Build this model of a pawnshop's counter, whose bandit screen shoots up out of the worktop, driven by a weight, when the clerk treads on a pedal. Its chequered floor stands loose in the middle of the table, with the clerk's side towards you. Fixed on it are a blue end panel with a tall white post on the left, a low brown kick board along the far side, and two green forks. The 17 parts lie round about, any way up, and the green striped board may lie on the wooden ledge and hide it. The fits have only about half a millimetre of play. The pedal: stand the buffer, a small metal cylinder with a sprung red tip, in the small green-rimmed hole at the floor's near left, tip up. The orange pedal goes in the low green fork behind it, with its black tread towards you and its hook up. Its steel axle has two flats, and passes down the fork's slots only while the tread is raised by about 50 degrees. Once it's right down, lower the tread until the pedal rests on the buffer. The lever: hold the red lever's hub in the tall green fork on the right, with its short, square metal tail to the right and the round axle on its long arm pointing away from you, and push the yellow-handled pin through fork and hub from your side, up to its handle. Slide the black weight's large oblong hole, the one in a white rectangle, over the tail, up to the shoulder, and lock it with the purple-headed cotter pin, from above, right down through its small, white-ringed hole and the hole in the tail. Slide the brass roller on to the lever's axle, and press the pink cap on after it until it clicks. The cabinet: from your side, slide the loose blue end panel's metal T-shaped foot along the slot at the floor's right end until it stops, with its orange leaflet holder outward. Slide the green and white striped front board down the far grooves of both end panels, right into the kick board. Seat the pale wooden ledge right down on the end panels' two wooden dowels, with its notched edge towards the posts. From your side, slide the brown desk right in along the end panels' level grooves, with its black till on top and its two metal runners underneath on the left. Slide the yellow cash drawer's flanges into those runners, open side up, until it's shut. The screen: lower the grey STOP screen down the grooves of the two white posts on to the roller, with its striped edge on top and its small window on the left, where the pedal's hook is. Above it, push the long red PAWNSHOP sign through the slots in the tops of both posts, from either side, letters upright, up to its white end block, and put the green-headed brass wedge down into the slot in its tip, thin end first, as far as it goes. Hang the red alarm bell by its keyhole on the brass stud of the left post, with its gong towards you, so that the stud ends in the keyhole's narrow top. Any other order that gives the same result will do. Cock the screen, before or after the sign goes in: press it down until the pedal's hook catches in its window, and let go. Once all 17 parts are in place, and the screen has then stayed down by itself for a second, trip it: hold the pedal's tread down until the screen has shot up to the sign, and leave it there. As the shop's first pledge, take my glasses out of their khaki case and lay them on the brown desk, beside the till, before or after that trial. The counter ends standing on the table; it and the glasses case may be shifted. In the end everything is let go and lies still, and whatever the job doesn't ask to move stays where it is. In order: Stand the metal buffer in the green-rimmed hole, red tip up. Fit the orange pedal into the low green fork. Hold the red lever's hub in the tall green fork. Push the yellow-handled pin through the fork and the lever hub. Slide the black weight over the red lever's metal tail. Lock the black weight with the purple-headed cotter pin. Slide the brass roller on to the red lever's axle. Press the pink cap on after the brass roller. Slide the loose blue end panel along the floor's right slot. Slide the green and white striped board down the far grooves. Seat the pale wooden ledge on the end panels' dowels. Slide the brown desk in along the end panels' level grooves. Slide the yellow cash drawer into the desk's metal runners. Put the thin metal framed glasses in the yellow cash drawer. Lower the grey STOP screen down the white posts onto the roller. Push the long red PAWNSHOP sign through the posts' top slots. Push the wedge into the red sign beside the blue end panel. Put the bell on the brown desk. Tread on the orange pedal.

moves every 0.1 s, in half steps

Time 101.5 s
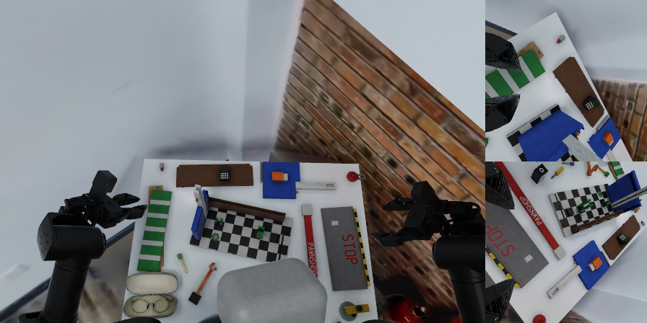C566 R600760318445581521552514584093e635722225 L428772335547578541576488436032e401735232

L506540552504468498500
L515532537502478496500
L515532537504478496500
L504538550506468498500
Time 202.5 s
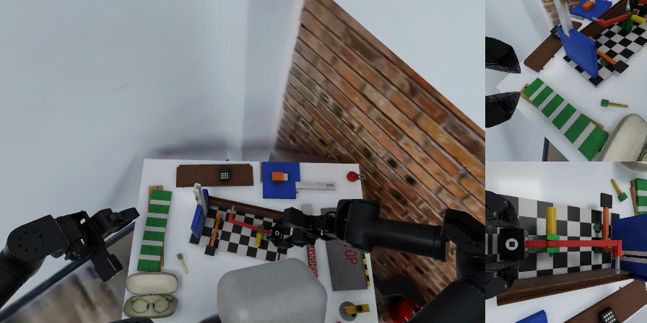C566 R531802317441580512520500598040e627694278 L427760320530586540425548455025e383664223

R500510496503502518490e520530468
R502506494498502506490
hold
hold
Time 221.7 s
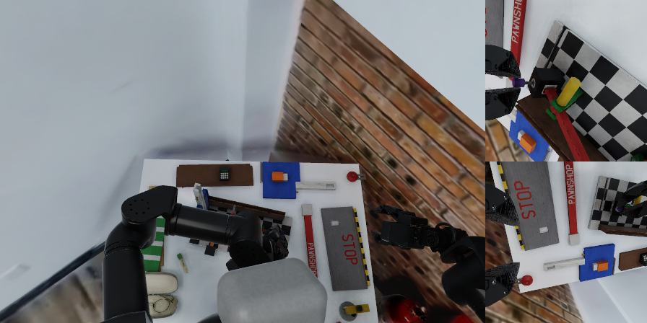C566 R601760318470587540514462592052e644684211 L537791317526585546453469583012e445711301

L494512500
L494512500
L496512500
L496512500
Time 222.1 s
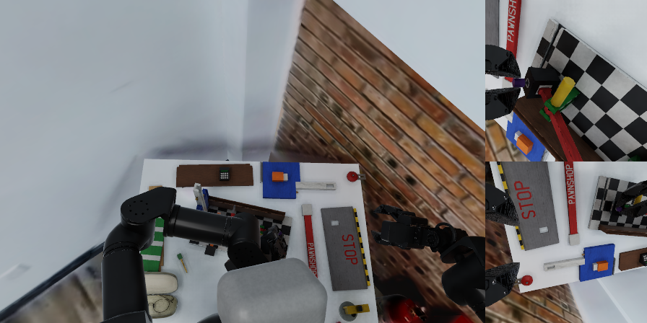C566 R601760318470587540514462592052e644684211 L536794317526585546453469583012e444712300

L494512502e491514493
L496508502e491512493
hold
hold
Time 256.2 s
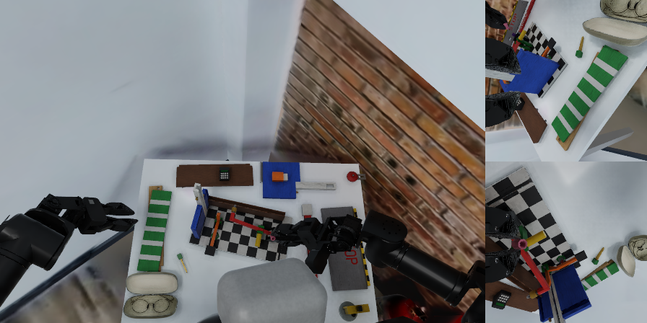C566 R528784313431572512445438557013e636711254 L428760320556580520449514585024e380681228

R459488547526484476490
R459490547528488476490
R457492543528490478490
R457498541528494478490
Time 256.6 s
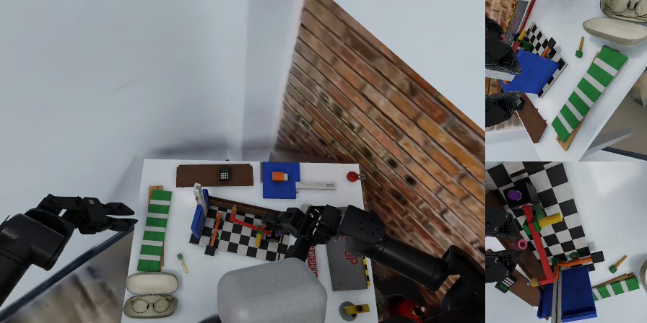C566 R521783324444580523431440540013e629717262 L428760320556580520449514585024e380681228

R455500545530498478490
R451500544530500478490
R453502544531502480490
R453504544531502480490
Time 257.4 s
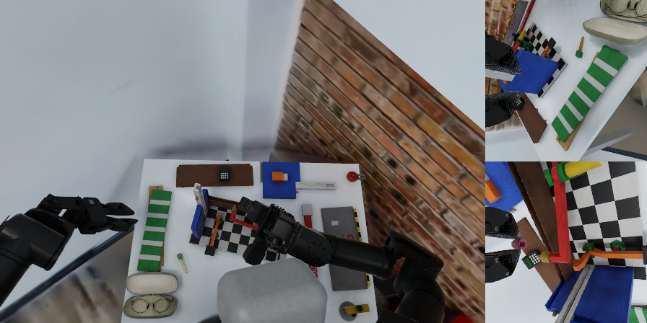C566 R507783341467577555417449522013e609730275 L428760320556580520449514585024e380681228

R475508518513500489490
R485504517511500491490
R489506511511502491490
R486504505510502493490
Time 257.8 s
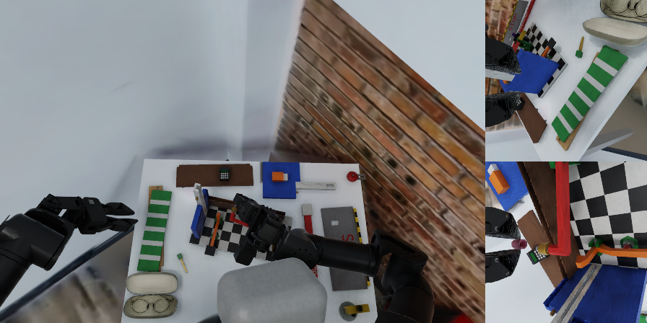C566 R503783344472573562414452518013e603732277 L428760320556580520449514585024e380681228

R486506501508500493490
R490508501506502494490
R492506495504500496490
R493506488
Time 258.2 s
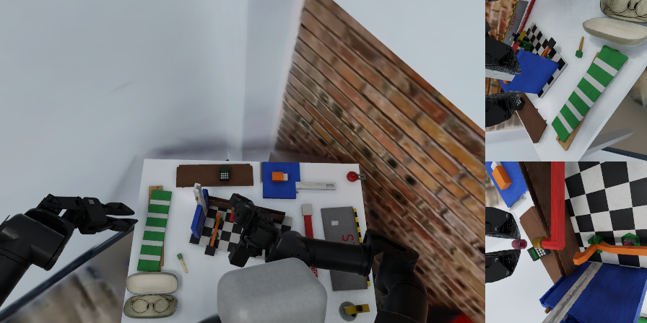C566 R501784344475571566413454517013e599734278 L428760320556580520449514585024e380681228

R497506486502500498490
R497504488
R497504492
R500502496
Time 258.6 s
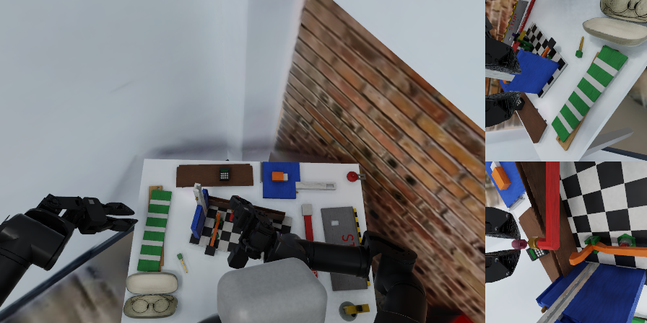C566 R501784343475571566413454517013e599734277 L428760320556580520449514585024e380681228

R500502498
hold
R502504498
R502504498
hold
R502504498
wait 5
R498500494
R497500488496500500490
R497500490
R496498494
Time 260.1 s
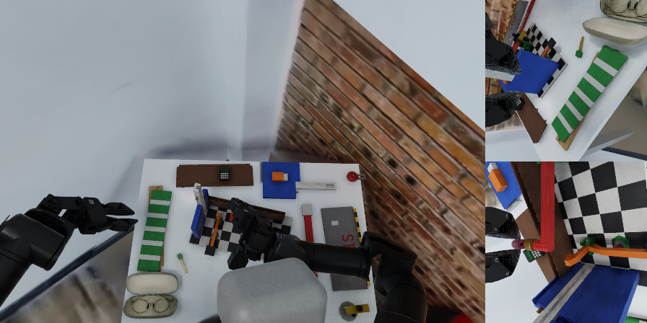C566 R501785341476572565413455517013e599735277 L428760320556580520449514585024e380681228

R496498494
R495496490
R495498490
R497498490
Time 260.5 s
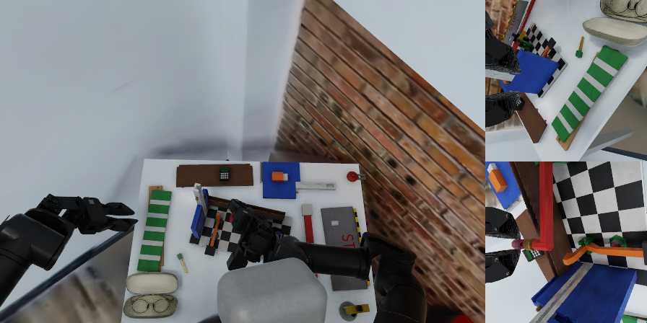C566 R500784340476572565413455517013e599735277 L428760320556580520449514585024e380681228

R497500490
R497500492
R498502494
R498502494
R498502494
R498502494
R498502494
R498502494
R498502494
R498502494
R498502496
R498502496
R498502496
R498502496
R498500496
hold
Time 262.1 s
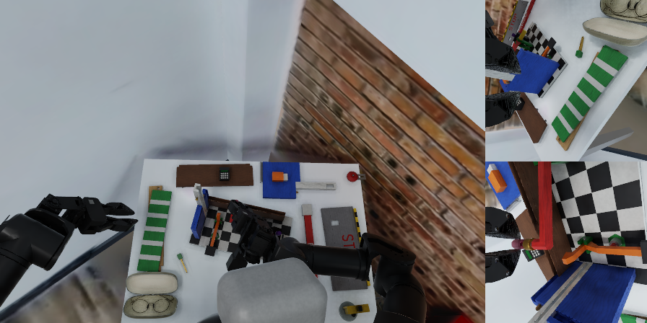C566 R500784339476572565413454518014e599735276 L428760320556580520449514585024e380681228

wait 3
R498498502502500498490
R498496506506498498490
R498496504
R500496504
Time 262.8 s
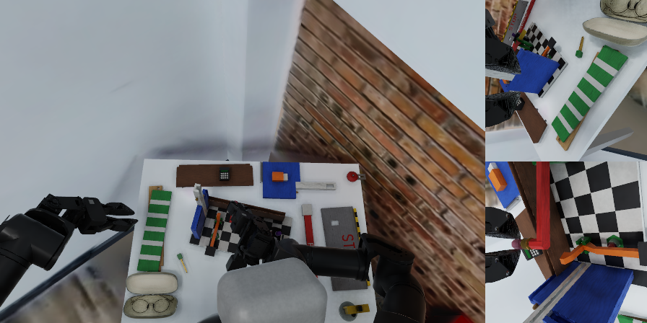C566 R499784339476571566412455516014e598736276 L428760320556580520449514585024e380681228

R502496506
R502496504
R502494504
R502494506
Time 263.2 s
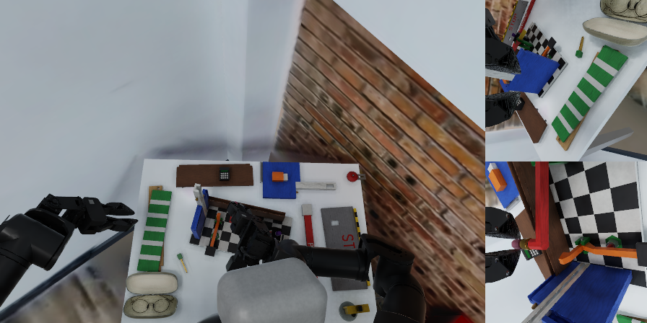C566 R499784338476571566412455516014e598736276 L428760320556580520449514585024e380681228

R502494504
R502496500
R500496500
hold
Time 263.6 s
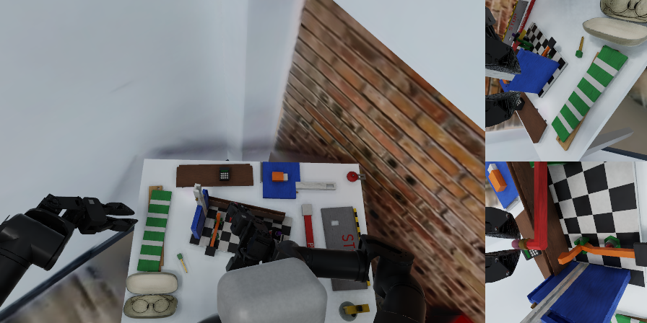C566 R499784337476571566412455516014e598736276 L428760320556580520449514585024e380681228

R502496506
R502496506
R502496506
R502496506
R502496506
R502496506
R500496506
R500498504
R500498504
R500498504
R500498504
R500498504
R500498504
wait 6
R500498498500502500490
R500498494502504500490
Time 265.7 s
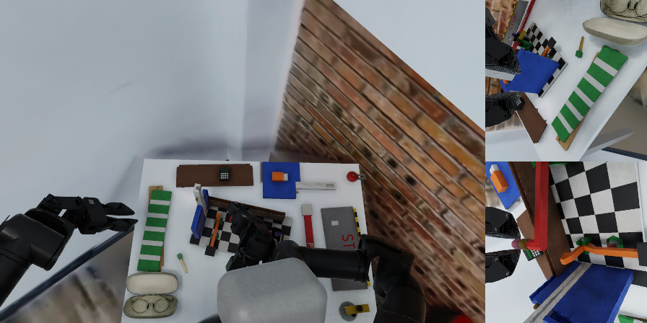C566 R500784338477571567412455517014e598736276 L428760320556580520449514585024e380681228

R497500490502504500490
R497502486502504500490
R497502486502504498490
R497504484
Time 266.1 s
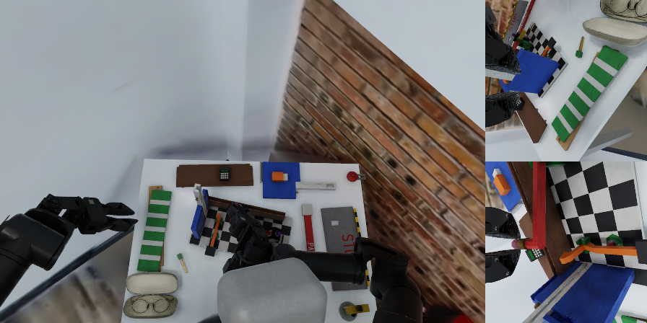C566 R500783337479569569412455519014e597738275 L428760320556580520449514585024e380681228

R497502490
R497502492
R497502492
R497502492
R498502494
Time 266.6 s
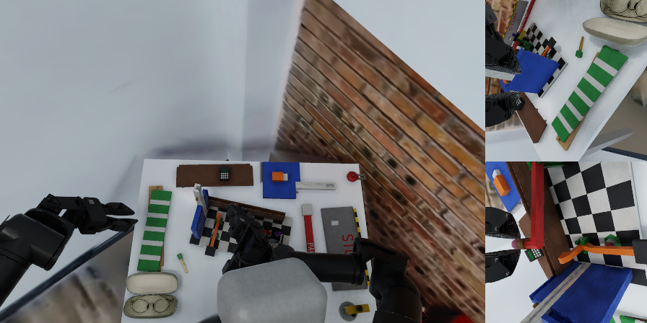C566 R500784336480569569412456519014e596738275 L428760320556580520449514585024e380681228

R500502496
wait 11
R500502498500502500514
R500502498500502500514
R500502498500500500512
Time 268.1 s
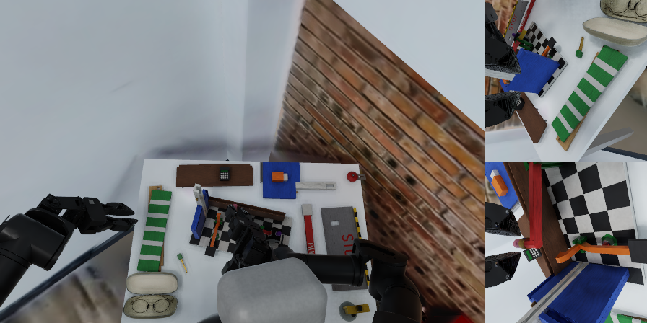C566 R499784335479570569413455519023e596738275 L428760320556580520449514585024e380681228

R502500506500500500505
R502500506
R505500508
R505498508
R505498508
R505498508
R505500510
R505500510
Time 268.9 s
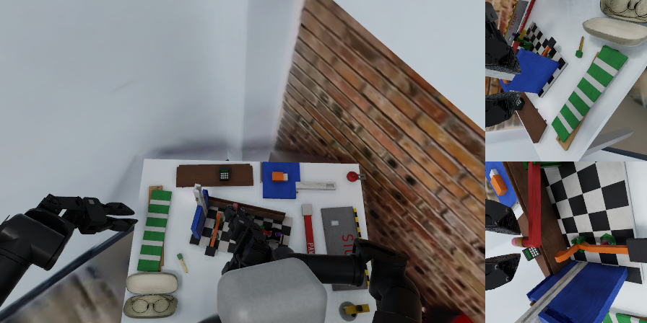C566 R499784335479570569413455519026e596738275 L428760320556580520449514585024e380681228

R505500508
R504498506
R504498506
R502498506
R502498506
R502500506
R502500506
R502500506
R502500506
R502498506
R502498504
hold
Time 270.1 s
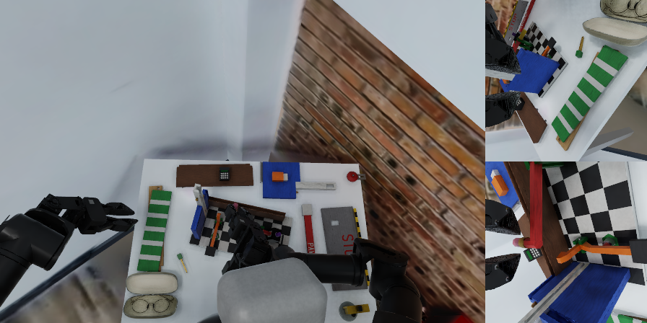C566 R499784335479570569413455519026e596738275 L428760320556580520449514585024e380681228

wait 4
R503490492
R505480482
R511474479498504502500
R517476481494506504500
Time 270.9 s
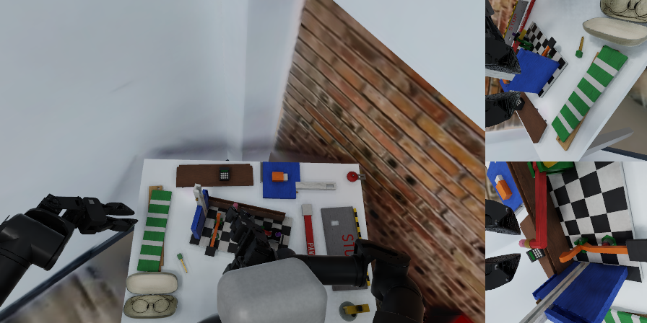C566 R501780332480570568413455521026e598738274 L428760320556580520449514585024e380681228

R528486496487512509500
R535496509481516513500
R540504531477520516500
R541512541475522518500
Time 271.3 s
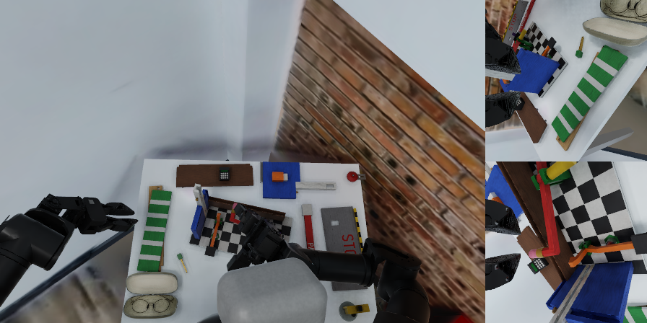C566 R508780335480578559421451537026e602736274 L428760320556580520449514585024e380681228

R546514549475526518523
R545516545473526516523
R543516543473524516518
R543516543473524518507
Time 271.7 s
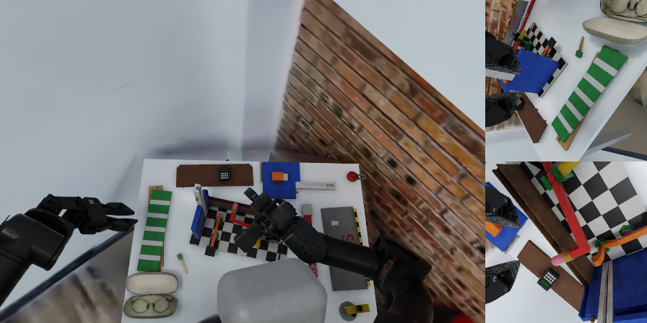C566 R516784343479586546435452559048e604735274 L428760320556580520449514585024e380681228

R543518543473526518500
R543518543473526518500
R543518543473524518500
R541518543473524516500
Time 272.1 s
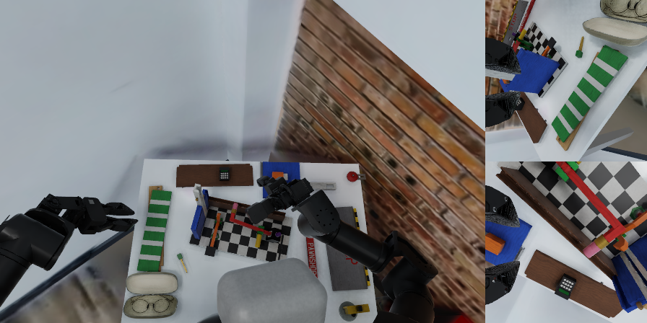C566 R523787350474590534450458575048e605734274 L428760320556580520449514585024e380681228

R541518543473524516500
R539516541473524518500
R541516543475524518500
R539516543475524516500
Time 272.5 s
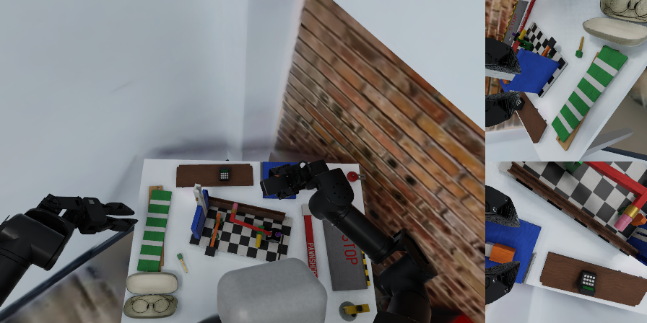C566 R532792358467592519470470591048e603733276 L428759320556580520449514585024e380681228

R539516543473524516500
R539516543473524518500
R539516541473524516500
R535514536477520514500
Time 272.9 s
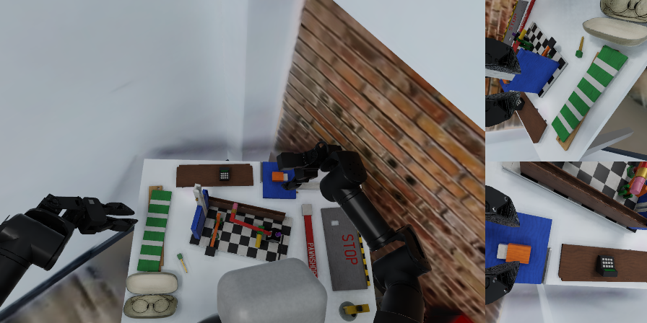C566 R539795366458590508488486598048e599730281 L428759320556580520449514585024e380681228

R524508526483514511500
R518510521487512509500
R511512517488510507500
R509512513490508507500
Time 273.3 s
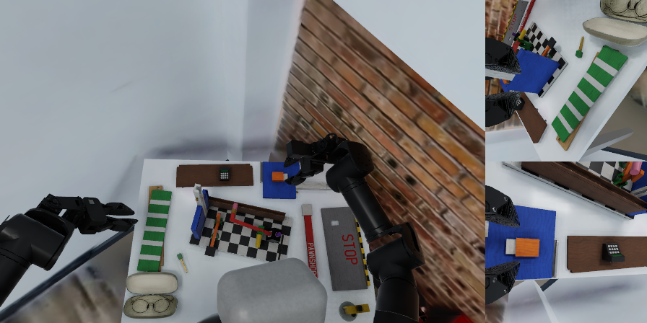C566 R543797370453588503496495600048e595728285 L428759320556580520449514585024e380681228

R507510512492508505500
R505506508494506502500
R498506504496502502500
R496510504496502502500
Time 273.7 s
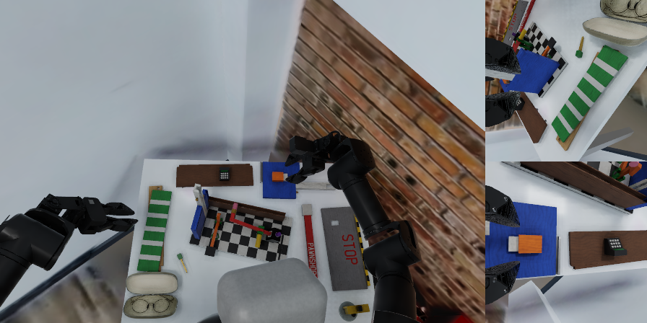C566 R544799371451587501500498600048e593727287 L428759320556580520449514585024e380681228

R496514504494504502500
R496512504496502502500
R498506504
hold
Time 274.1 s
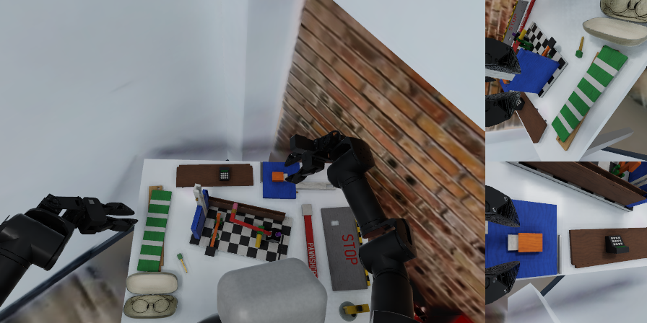C566 R543801372450587500501500600048e590726289 L428759320556580520449514585024e380681228

hold
hold
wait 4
R492512497
R484524495
